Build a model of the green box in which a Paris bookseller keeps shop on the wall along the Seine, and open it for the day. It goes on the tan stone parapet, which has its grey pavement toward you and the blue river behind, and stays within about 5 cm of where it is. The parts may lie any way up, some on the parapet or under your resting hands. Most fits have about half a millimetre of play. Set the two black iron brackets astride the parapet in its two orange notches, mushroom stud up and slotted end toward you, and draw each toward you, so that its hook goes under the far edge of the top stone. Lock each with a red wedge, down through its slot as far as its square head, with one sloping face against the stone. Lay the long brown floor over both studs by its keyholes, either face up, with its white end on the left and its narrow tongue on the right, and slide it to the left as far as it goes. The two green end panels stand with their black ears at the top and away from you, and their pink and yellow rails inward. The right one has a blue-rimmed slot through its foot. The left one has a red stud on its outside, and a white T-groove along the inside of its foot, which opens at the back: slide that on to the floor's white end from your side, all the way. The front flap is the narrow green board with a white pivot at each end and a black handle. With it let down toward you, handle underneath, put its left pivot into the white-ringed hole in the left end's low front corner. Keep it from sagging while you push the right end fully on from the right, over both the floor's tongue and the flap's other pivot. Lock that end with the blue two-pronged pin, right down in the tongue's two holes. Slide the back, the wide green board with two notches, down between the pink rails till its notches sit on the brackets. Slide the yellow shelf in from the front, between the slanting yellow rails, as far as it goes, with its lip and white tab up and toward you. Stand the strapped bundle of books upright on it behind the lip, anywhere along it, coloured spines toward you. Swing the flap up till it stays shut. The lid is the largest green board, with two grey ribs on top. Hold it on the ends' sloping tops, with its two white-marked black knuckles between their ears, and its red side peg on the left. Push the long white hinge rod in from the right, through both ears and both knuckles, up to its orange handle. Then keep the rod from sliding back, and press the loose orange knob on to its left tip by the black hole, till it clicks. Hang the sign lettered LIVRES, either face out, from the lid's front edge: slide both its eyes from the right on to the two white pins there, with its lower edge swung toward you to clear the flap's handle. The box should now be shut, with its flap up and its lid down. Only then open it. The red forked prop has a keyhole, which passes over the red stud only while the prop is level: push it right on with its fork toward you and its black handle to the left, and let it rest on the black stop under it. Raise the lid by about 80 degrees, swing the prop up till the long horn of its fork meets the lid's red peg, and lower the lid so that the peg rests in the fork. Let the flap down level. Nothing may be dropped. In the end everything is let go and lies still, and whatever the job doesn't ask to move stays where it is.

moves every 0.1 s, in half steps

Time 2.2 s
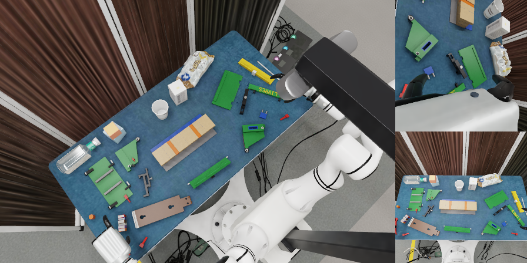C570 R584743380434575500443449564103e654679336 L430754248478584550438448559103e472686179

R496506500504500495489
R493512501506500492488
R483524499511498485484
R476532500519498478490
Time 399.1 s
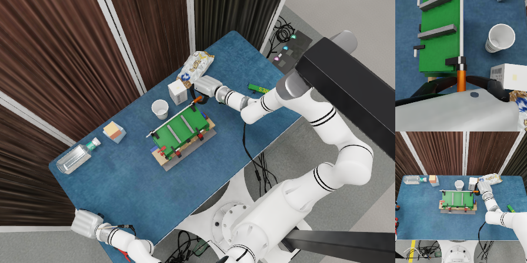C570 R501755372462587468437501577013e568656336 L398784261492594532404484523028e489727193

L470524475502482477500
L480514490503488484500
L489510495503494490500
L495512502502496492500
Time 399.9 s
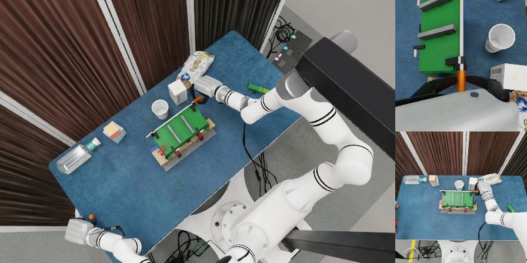C570 R501755372462587468437501577013e568656336 L391791255502594534400499508029e481722197

L503512512
L506514516
L507512517
L507506514
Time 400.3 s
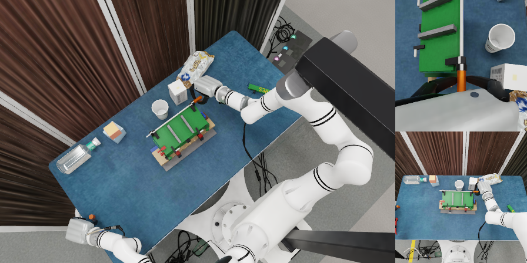C570 R501755372462587468437501577013e568656336 L391793255502594534400499508029e481723198

L507502512
L506500510
L506500510
L506500512
L506500510
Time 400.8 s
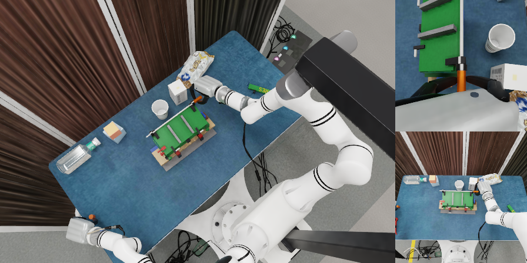C570 R501755372462587468437501577013e568656336 L391793256502594535400499508029e481723198

L505500509
L502500505
hold
hold
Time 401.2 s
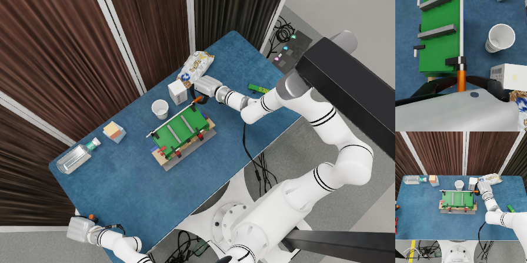C570 R501755372462587468437501577013e568656336 L392793257503594535400500509029e481723198

hold
L500504500
L501506503
L503512504
L503514508
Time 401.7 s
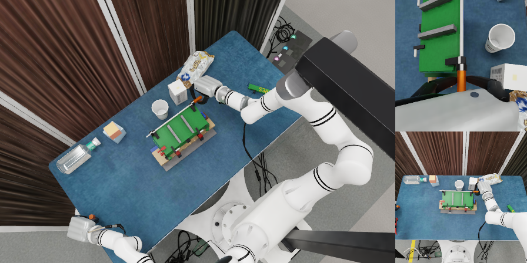C570 R501755372462587468437501577013e568656336 L392794257503594534400500509029e481724199

L502512505
L500510504
L500512504
L503510504
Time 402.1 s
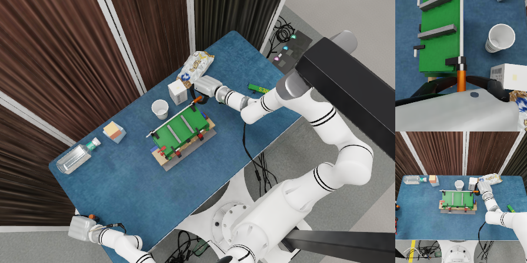C570 R501755372462587468437501577013e568656336 L392796258503594534400500509029e481725201

L503508504
L501504503
hold
hold
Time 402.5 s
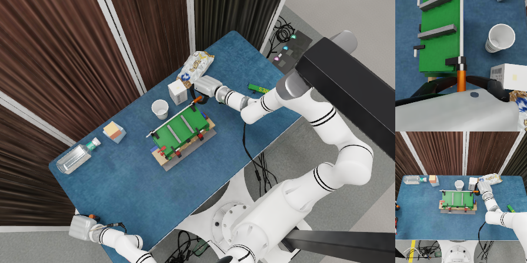C570 R501755372462587468437501577013e568656336 L392797258503594534400500509029e482725202

hold
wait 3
L500502500500498500489
L500504500500498500489
L500504500498500499490
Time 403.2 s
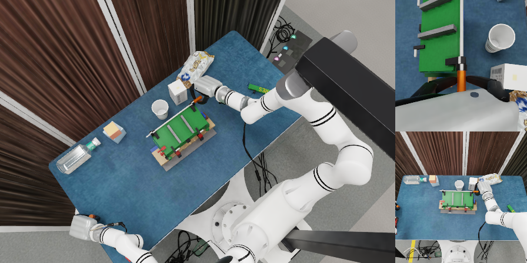C570 R501755372462587468437501577013e568656336 L392797259503594535400500509025e482726202

L500502500498500499495
L500500500500500500484
L499500497499500502485
L499500497500500500488
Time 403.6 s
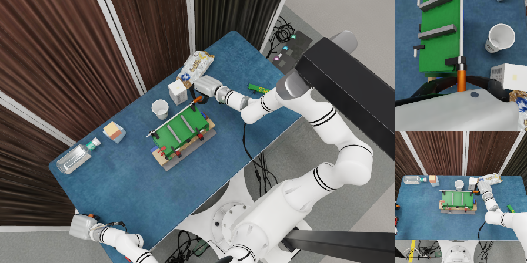C570 R501755372462587468437501577013e568656336 L392797259503594534400500509018e482726202

L501502498500500500488
L499502497500500500488
hold
hold
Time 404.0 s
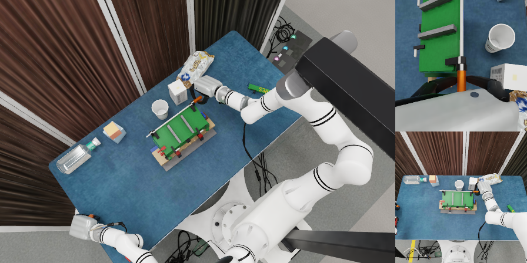C570 R501755372462587468437501577013e568656336 L392798259503594534400500509018e482726202

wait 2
L500492500
L500486500
L501466503
L502452505501502498490
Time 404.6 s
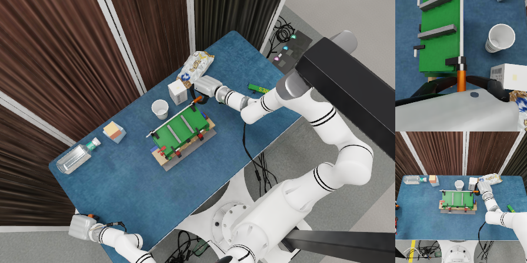C570 R501755372462587468437501577013e568656336 L392795259503594535400500509018e481725201

L512446517510502494490
L520448527515504487490
L532458540519506483490
L537462549525506481490
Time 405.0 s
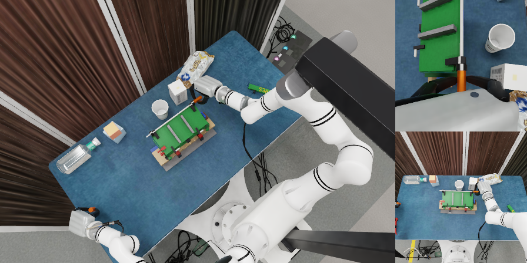C570 R501755372462587468437501577013e568656336 L397785265512587547401508509018e475715194

L524482525508510488490e420368510
L525480523508514488490e445394522
L532476535517512484490
L527484531510510489490
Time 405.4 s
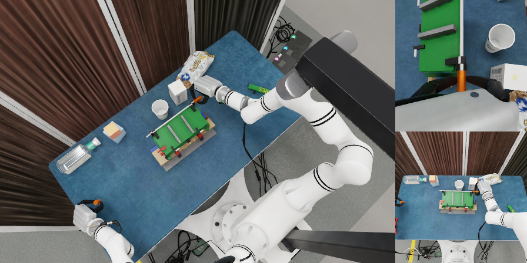C570 R501755372462587468437501577013e568656336 L402780272524579557403518516018e464694196

L529482536515506487490e489474508
L536474546522508482490
L527482535512510488490
L527480537516508485490
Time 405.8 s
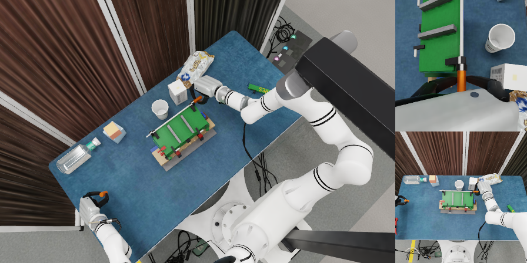C570 R501755372462587468437501577013e568656336 L409776280536567565407527524018e463691197

L530474543522506482490
L526478534518506486490
L527482533518504486490
L533476542523504480490
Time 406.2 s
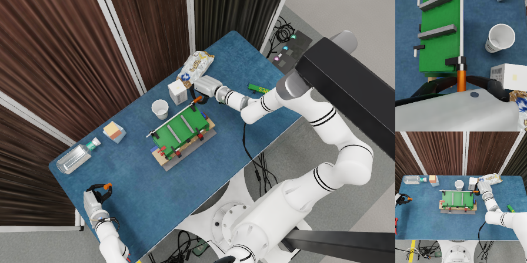C570 R501755372462587468437501577013e568656336 L415771288545552573411533531018e463692196

L529482536518506486490e500506504
L527482535518506486490
L536480546521508484490
L529484536518506486490
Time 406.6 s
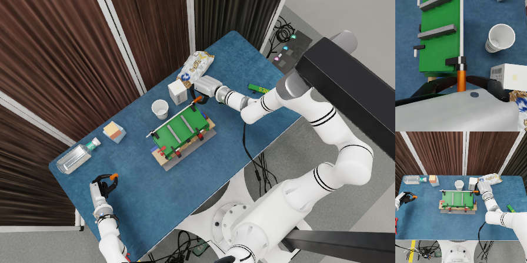C570 R501755372462587468437501577013e568656336 L421767296553536577417538539018e464696197

L527482535518506486490
L531476542522506482490
L529482536519504484490
L531482537519504484490e514542507
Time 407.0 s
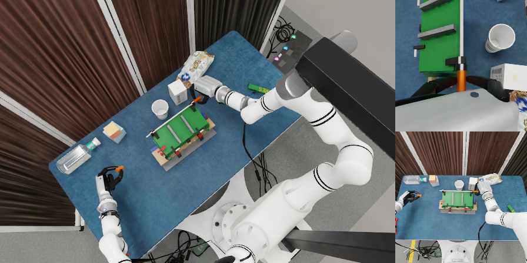C570 R501755372462587468437501577013e568656336 L426764302558522579422541546018e465700198

L535476548523506480490
L531488533515508492490
L529482536518506486490
L535474548523506480490
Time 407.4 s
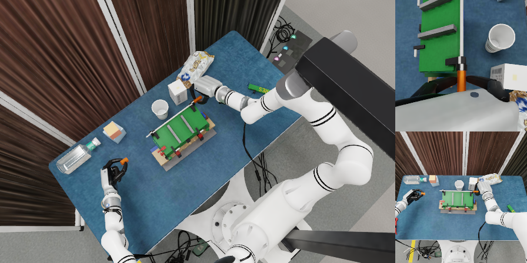C570 R501755372462587468437501577013e568656336 L431760309561505579427543554018e468708200

L530482539518506486490
L534480541520506485490e517540528
L532476544522506482490
L535480539518508486490
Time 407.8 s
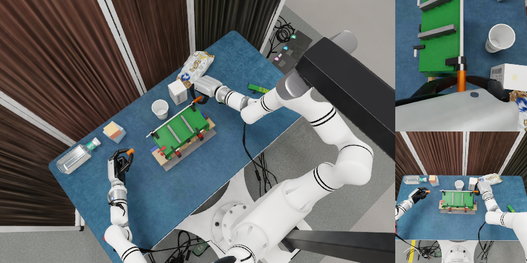C570 R501755372462587468437501577013e568656336 L438755318564484575436543564018e471716207

L530484534514506489490
L523488531514502489490
L528488534514504489490e520530532
L520492523509504491490
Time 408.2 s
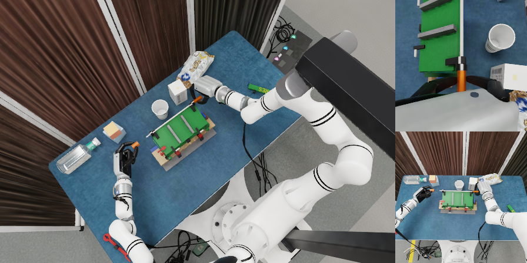C570 R501755372462587468437501577013e568656336 L442753323564473572440541569018e474720212

L516498517504502497490
L516500517503502499490
L516502517503502499490
L515502514504502497490
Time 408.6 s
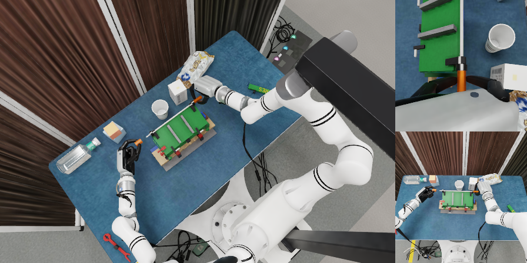C570 R501755372462587468437501577013e568656336 L445753326564470571442541570018e475722214

L514502513
L514502513
L512502512
L509502509
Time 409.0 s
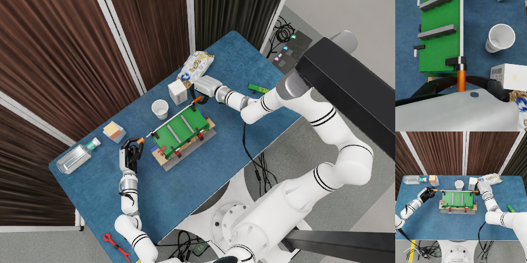C570 R501755372462587468437501577013e568656336 L447754328564469571442541570018e476723215

L508498506
L505498504
L505498504
L503500504
hold
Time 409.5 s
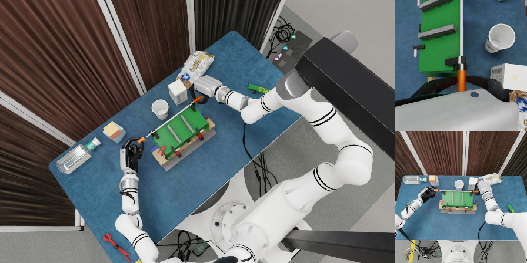C570 R501755372462587468437501577013e568656336 L447754329564469570442541571018e476724216

hold
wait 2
L502500501
L502500501500498500490
L504500502500496500490
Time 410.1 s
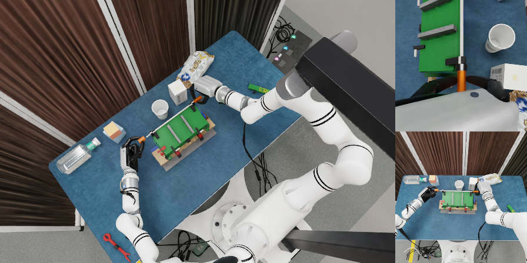C570 R501755372462587468437501577013e568656336 L448754329564469571442541570018e477724216

L506502501500494500490
L506502501
L507502503
L505502503
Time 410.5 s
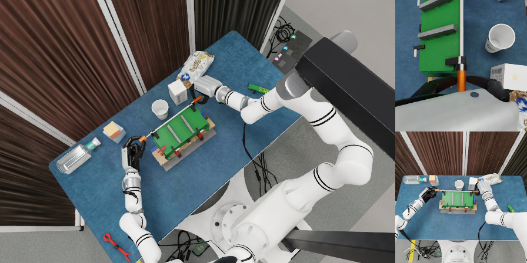C570 R501755372462587468437501577013e568656336 L449754330562469572440540569018e478725214

L507502503
L507500503
L507502503
L505502503
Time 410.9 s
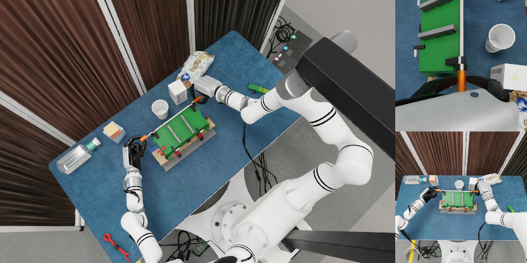C570 R501755372462587468437501577013e568656336 L450754330562469572440541569018e478725214

L507502503
L509500504
L511500505
L511500505
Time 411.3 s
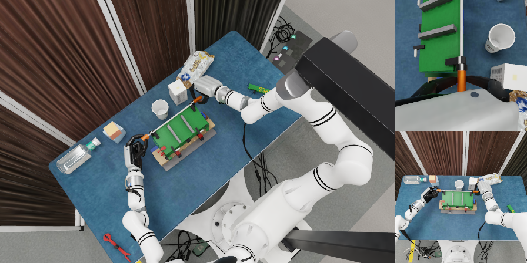C570 R501755372462587468437501577013e568656336 L451754331562469572440541569018e479726214

L508500506
L508500506
L508500506
L511500505
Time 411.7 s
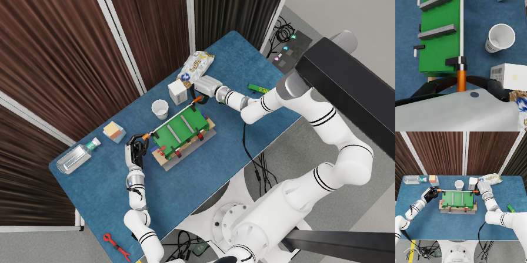C570 R501755372462587468437501578013e568656336 L452754332561469573440541569018e479726215

L511500505
L510500503
L510500503
L506500501
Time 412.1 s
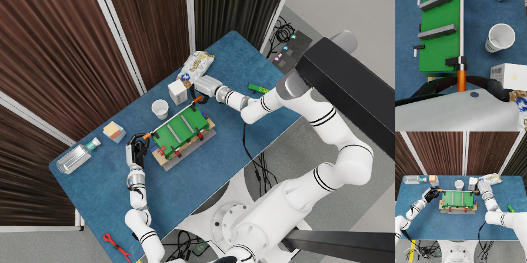C570 R501755372462587468437501577013e568656336 L452754333562469572440541569018e479726215

L506500501
L504500500
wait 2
L504500502
R498500499 L504500502
R496500498 L505500504
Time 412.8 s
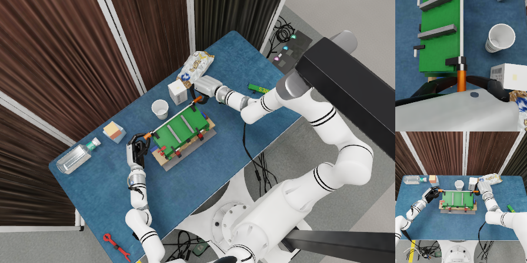C570 R501755372462587468437501577013e568656336 L453754333562469572440541569018e479726215

R497500496 L505500504
R497500496 L505500504
R497500496 L506500505
R497500496 L506500505
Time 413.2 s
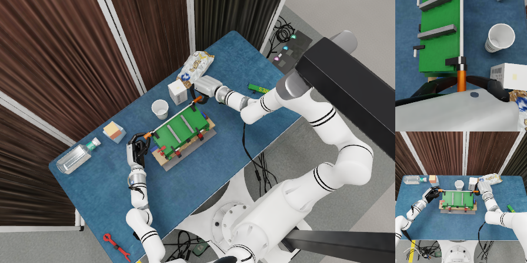C570 R501755372462587469437501578013e568656336 L453754333561469573440541568018e479726215

R495500496 L506500505
R497500496 L506500505
R497500496 L507500503
R497500496 L507500503
R497500496 L507500503
R497500496 L507500503
R497500496 L507500503
R497500496 L507500503
R497500496 L507500503
R500500500500500500526 L504500502500502500525
R504500502500500500526 L502500501500502500525
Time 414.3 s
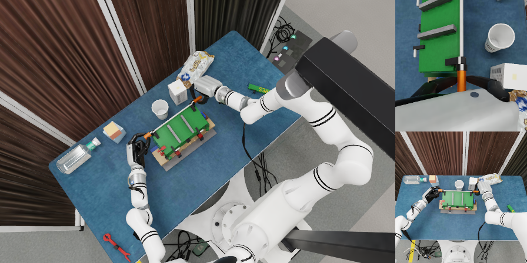C570 R501755372462587468437501578019e568656336 L454754333562469572440541569023e479727215

R504500502500500500515 L502498501500502500516
R505500504500502500505 L494500499500498500505
R505500507 L492500498
R505500507 L492500498
R504500506 L492500498
R505500504 L494500499
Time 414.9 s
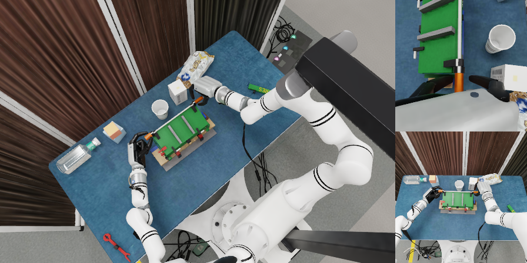C570 R501755372462587468437501577025e568656336 L454754334562469572441541569030e479727215

R505500504 L494500499
R503500504
hold
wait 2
R503492504 L496502494
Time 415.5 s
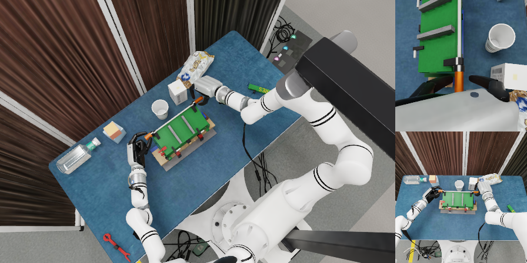C570 R501754372462587469437501578025e568656336 L453754333562469572440541569030e479726215

R506486505 L490506489
R514472513501500498505 L479510474499500502500
R521464517500502496505 L473514465
R529468536502510492507 L470514452493502510500
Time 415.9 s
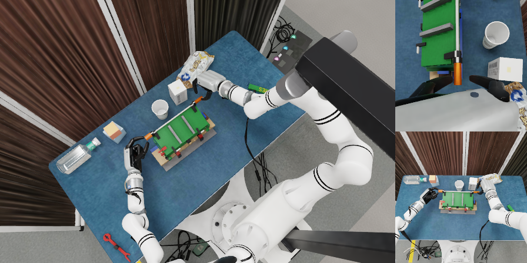C570 R505749376463588470439501580027e571651336 L450756328563470572440540569030e479726213

R536482550499516488507 L471512444488504516500
R524494534499510493506 L484506464490502511500
R521508535502512492507 L492506470490502511500
R529524541500516487506 L496508463485506517500
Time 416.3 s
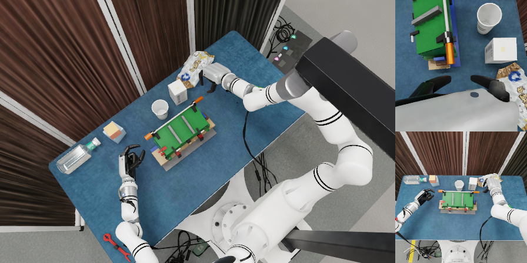C570 R511749385466590474448505585032e570649333 L446758320566482573437540567030e476722207

R536528550500520487505 L485510453483504521500
R535530548500520487507 L486510451483504521500
R539536543501520485506 L491508454483504521500
R539536543501520485505 L489508453483504521500
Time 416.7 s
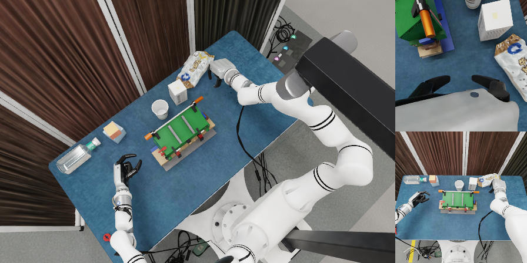C570 R518755394471593478461509592035e565653331 L444759312569498572434538565030e474717199

R523522526500512491500 L492506470489502513500
R525520523502510492507 L492508470489502513500
R538528527502516487506 L493508463486504515500
R551538533500520487505 L488508452484504519500
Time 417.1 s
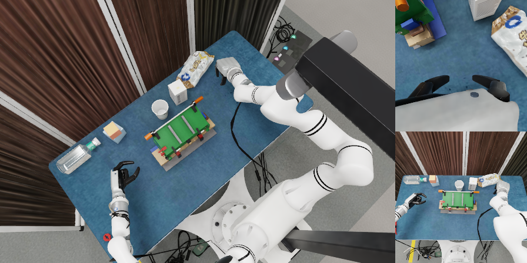C570 R527761401477596482475512596037e559660327 L442760304570513570431536563030e473711194

R526520519501512494500 L492506470489502513500
R530520516502512492505 L494508471489502513500
R547530518500516487505 L493508463486504515500
R555536520499520488500 L488508452483504521500
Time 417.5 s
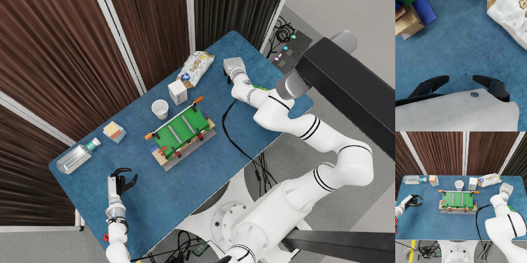C570 R535766405482597484484513598038e555666325 L440761298569524568429534561030e472707189

R533522514500514496500 L492506470489502513500
R535522510501512494500 L494506471489502513496
R548528507501514489500 L494508462486504515500
R565536509499520488500 L488508452484504519500
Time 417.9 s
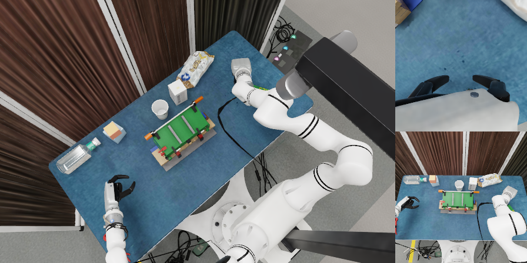C570 R546772408488598487497513599038e557671329 L438762290567539563426531560030e472700185

R539524506499514493500 L493508468489502513500
R537522502500512496500 L494506471489502513500
R550526502500514491500 L494508462485504517500
R568534502500518487500 L488508452483504521500
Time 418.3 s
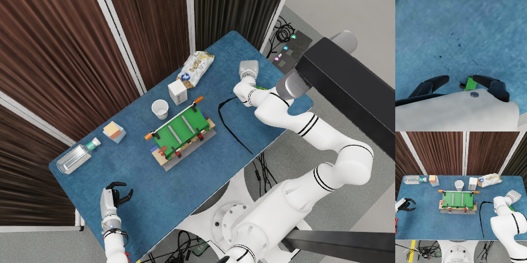C570 R556777409493599488509513599038e559675332 L436764283563551558424527558030e472695182

R540522499501512494500 L493506468489502513500
R539522497501510494500 L494506471490502511500
R555526497500514491500 L493508463486504515500
R569532495499518488500 L489510453484504519500
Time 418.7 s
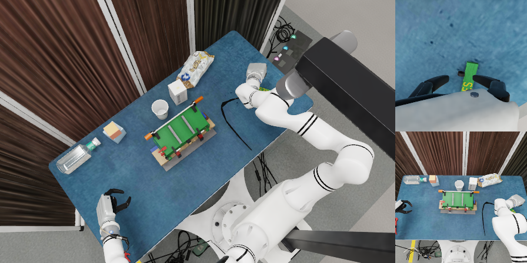C570 R567782409497599489519511597038e561681334 L434765276558562553422524558030e473690179

R541520498499510493500 L493506468489502513500
R539522497499510493500 L494506466489502513500
R551528496500512491500 L491508458484504519500
R562534492500516491500 L488510452482502520500
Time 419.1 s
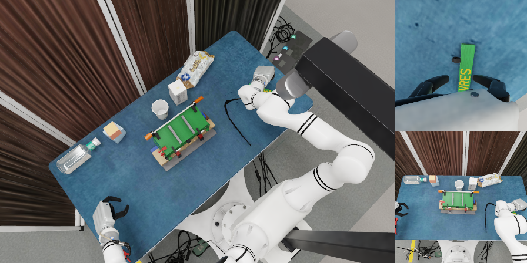C570 R577787409502599489529510595038e563686337 L432766269551573546420520557030e474685176

R546532493499510493500 L488508450482504520500
R529530494500506496500 L489508448483504521500
R520526494500504496500 L491508454485504517500
R511516496 L497506474491502509500
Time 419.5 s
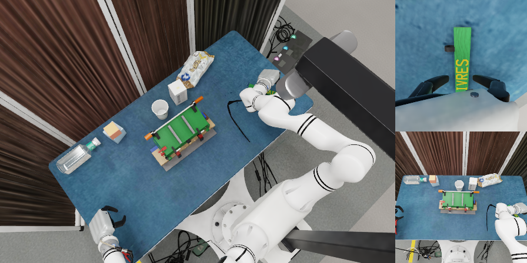C570 R584792408505599489533509594038e566692338 L429767260542583536419516557030e475679175

R502510496 L496504480494502508500
R499506497 L497504479493502510500
R499506497 L496504476491502509500e499480502
R498506499 L498504481492502507500
